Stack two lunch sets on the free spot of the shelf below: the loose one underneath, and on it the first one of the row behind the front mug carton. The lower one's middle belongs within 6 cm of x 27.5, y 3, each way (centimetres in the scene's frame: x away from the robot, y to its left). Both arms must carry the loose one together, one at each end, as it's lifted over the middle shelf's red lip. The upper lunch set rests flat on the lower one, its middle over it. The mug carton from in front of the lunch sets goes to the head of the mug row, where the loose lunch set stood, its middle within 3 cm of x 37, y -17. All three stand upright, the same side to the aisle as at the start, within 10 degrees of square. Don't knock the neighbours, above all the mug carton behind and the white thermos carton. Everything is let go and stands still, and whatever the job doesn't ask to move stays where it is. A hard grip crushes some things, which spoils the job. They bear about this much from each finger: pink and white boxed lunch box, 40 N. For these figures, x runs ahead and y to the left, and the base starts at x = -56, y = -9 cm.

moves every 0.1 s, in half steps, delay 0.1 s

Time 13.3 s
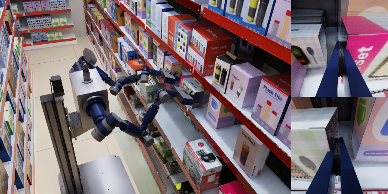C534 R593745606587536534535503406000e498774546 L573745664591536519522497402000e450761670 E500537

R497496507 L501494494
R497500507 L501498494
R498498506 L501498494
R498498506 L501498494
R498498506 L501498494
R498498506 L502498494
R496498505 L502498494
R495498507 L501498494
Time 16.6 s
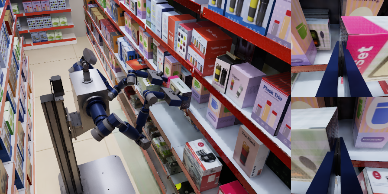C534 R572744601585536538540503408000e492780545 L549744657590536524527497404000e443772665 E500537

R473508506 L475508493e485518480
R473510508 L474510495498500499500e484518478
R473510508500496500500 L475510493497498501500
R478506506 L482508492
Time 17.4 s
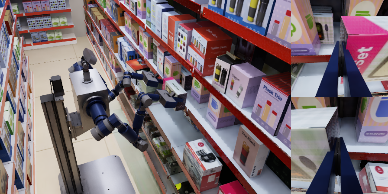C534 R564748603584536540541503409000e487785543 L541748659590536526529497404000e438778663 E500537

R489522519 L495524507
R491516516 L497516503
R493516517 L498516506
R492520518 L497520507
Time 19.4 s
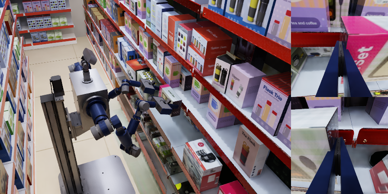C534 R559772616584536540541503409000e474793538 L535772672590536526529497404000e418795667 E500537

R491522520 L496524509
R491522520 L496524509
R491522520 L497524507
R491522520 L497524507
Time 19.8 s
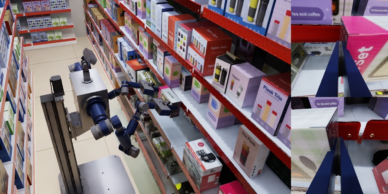C534 R558777619584536540541503409000e472794537 L535777675590536526529497404000e415797668 E500537

R489522519 L497522507
R491518516 L497520507
R493518517 L497520507
R491520520 L497522507
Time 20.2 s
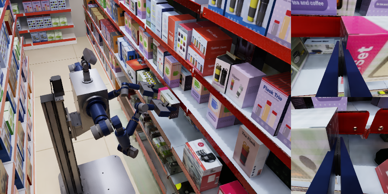C534 R557782622584536540542503409000e470795537 L534781678590536526529497404000e411799671 E500537

R491522520 L497524507
R491522520 L496524509
R491522520 L496524509
R491522520 L496524509
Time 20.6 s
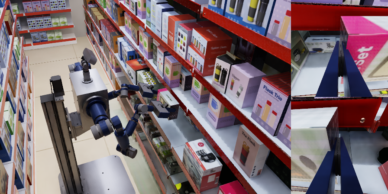C534 R556787625584536540541503409000e468795537 L533786681590536526529497404000e407801673 E500537

R491522520 L497524507
R493516517 L498518506
R493516517 L498518506
R492520518 L497522507
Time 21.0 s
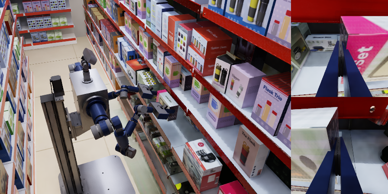C534 R555792628584536540541503409000e466796537 L531791684590536526529497404000e403802675 E500537

R491522520 L496524509
R491522520 L496524509
R493520521 L496524509
R493514517 L498516504
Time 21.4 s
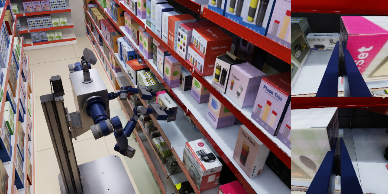C534 R554796630584536540541503409000e465796538 L531796686590536526528497404000e400803677 E500537

R493514517 L498516504
R494518519 L499520508
R495520522 L500522511
R496520520 L499522508
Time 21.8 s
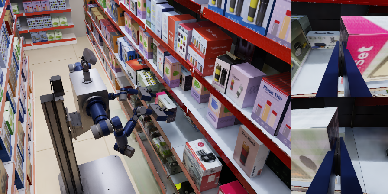C534 R554801633584536540541503409000e464795539 L530801689590536526529497404000e396804679 E500537

R495514517 L499518506
R495514517503496499500 L501518507
R496518520 L500520509
R497522523 L500522509
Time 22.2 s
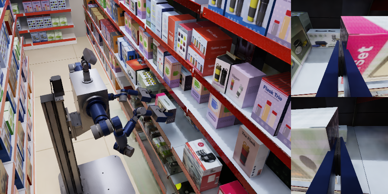C534 R553805636584536541542504409000e463795540 L530805692590536525528497404000e394804680 E500537

R497520523 L500522511
R497518523 L500522511
R497518523 L500520509
R498518521 L500520509
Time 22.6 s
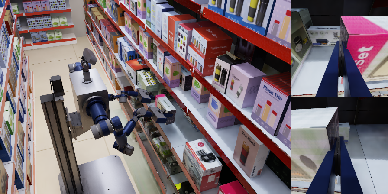C534 R553810639584536541542504410000e463794541 L529810695590537525528497404000e392805682 E500537

R498518521 L500520509
R497518523 L502522510501500498500
R497518523 L502522512
R497518523 L500522511
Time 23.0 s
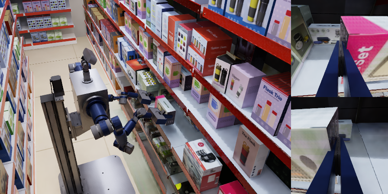C534 R553816643584536541542504409000e463793544 L529815698590536526529498404000e390805683 E500537

R495518522 L500520509
R496514520 L501516507
R496516520500496500500 L501518507
R498518521 L501520507
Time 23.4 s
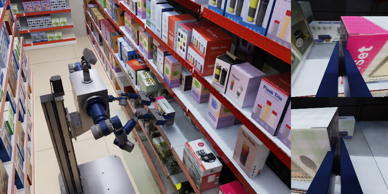C534 R553820645584536541542504409000e463791546 L529819701589536526529498404000e389805683 E500537

R498520521 L500522509
R496516520 L501520507
R496518514 L501522503
R498522510 L501524498
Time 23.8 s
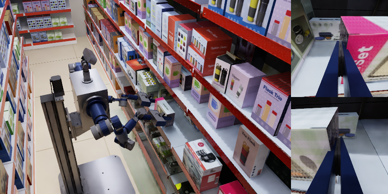C534 R553826648583537541543504410000e464790549 L529825704590536526529498404000e388805683 E500537

R497522507 L502522494
R496518509 L502520494
R497510507 L502510496
R497508507 L502510496
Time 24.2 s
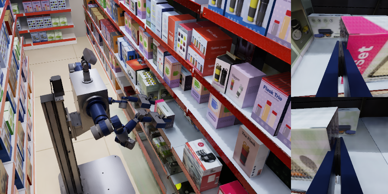C534 R553830648583537541543504410000e465789550 L529829704589536526529498404000e387805681 E500537

R497512507 L502514494
R497514507 L502514494
R497512507 L502512494
R497510507 L502510494
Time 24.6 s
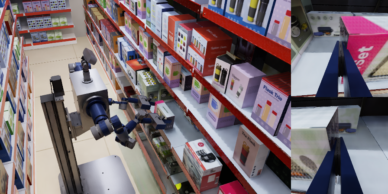C534 R553833648583537541543504410000e466788550 L529833704590536526529498404000e387805679 E500537

R497508507 L502508494
R495508507 L502508494
R495506507 L502508494
R497506507 L502506494
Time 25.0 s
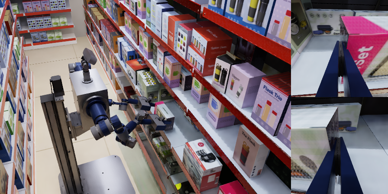C534 R553836648583537541543504410000e466788551 L529835704590536526529498404000e387806678 E500537

R497506507 L502504494
R497504507 L502506496
R497504507 L502506494
R497504507 L502506494
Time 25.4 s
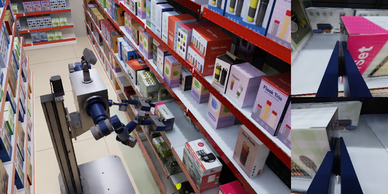C534 R553838648583537541543504410000e467787552 L529837704590536526529497404000e387806676 E500537

R497504507 L502504494
R495504507 L502504494
R495506507 L502504494
R497506507 L502506494
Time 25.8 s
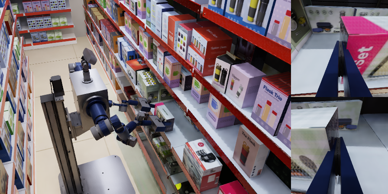C534 R553839649583536541543504410000e467786552 L529838704590536526529497404000e388806675 E500537

R497506507 L502506494
R497504507 L502504494
R495500507 L502500494
R495500507 L501498494
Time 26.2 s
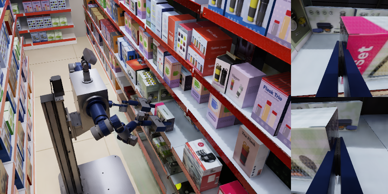C534 R554839649584535542543503410000e468785553 L529838705590535526529497404000e388805673 E500537

R495502507 L501498494
R495500507 L502498494
R495500507 L502498494
R495500507 L502498494
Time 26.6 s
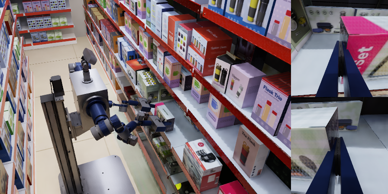C534 R554839649584535542543503410000e468785553 L529838705590535526529497404000e388805673 E500537

R495498507 L502498494
R495500507 L502498494
R495500507 L502498494
R497500507 L502498494
R495500507 L502500494
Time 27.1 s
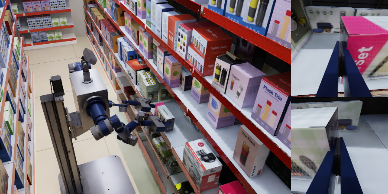C534 R554839649584535542543503410000e468785553 L529838705590535526529497404000e388805673 E500537

R495500507 L501500494
R495500507 L501498494
R500498496 L498496506
R506496485 L495494517
R507498479 L492494523
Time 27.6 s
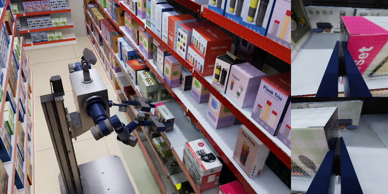C534 R553839649583536543544504410000e468787551 L529838705590535525528496404000e388806675 E500537

R506498485 L495498515
R506496485 L496494514
R508490482 L494488519
R509490480 L492488523
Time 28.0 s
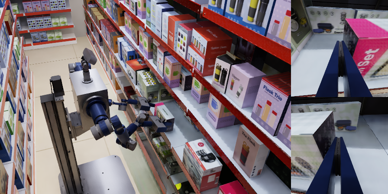C534 R554837646583536544545504411000e467790547 L528837707590535524527496404000e386805679 E500537

R506484487 L494482513
R502476494 L498476504
R499472497 L499472502
R499478497 L499478502
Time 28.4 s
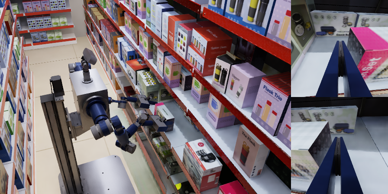C534 R555833644582535544546505411000e466792544 L527833710590535524527496404000e385805685 E500537

R501478498 L499478502
R501474498 L499474502
R501472498 L499472502
R501472498 L499472502
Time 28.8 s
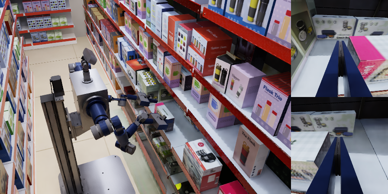C534 R556828643583536544545505411000e466793543 L527827710590535524528496404000e385804689 E500537

R501472498 L499472502
R500474500 L501472503
R501474498 L499472502
R501478498 L499478502
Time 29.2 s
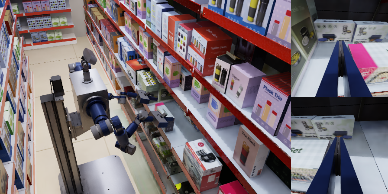C534 R556822643583536544545505411000e466793542 L527821710590535524528496404000e385804692 E500537

R500490500 L499490502
hold
hold
hold
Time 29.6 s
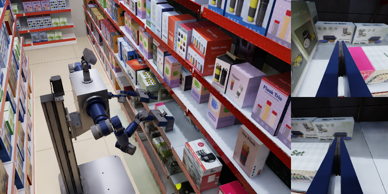C534 R556820643583536544545505411000e466793542 L527819711590535524528496404000e385803694 E500537

R498488504501498498500 L500490500
R496478509 L501478503
R496474514501496498500 L501474503499502497500
R496476514 L501476503
R497476512503498499500 L501476503501504498500
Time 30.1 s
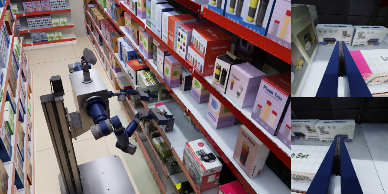C534 R555816644582535545547504412000e467793542 L527815711591534524527495404000e386802697 E500537

R497476512503496499500 L501474503
R497474512 L501474503499504497500
R497474512501498498500 L501474503
R497474512501498498500 L501474503501502498500
